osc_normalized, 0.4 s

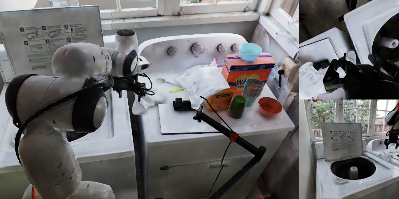R 488 -217 146, -1 0 -100, 41 91 0, 83. Camera -328 -174 973, 69 -11 -71, -16 -99 1

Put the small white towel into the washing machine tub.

[0.062, -0.098, -0.110, -0.003, 0.002, -0.003, -0.99]
